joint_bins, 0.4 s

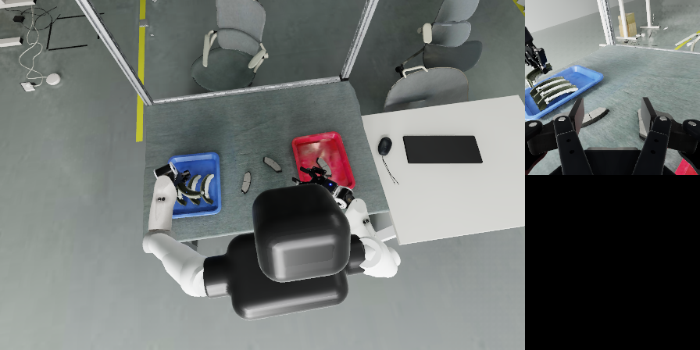R joints 6 -22 14 -105 52 -28 17, 366 -126 200, 63 75 -19, 73 -66 -21, 62. L joints -31 30 -23 -68 -44 26 -82, 420 392 98, 12 0 -99, -36 93 -4, 33. Camera -34 47 1260, 36 -2 -93, -11 -99 -2

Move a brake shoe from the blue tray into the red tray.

113 131 156 152 150 116 74 180 116 129 116 129 167 145 113 0
